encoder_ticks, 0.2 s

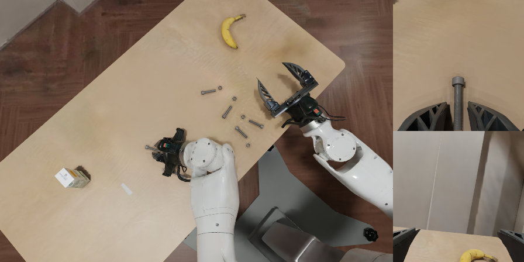R joints -105 -86 90 -105 -7 -5 -8, 504 -234 182, 99 -9 11, -10 -98 16, 79. L joints 36 -79 -11 -53 -100 -2 66, 609 141 12, 62 36 -69, 50 -86 0, 19. Camera 409 138 892, 17 -15 -97, -69 -73 -1
854,1065,3071,851,1971,1992,1952,79,2460,1146,1923,1448,910,2024,2795,19

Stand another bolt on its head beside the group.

854,1065,3071,851,1971,1992,1952,79,2460,1146,1923,1451,910,2024,2792,7
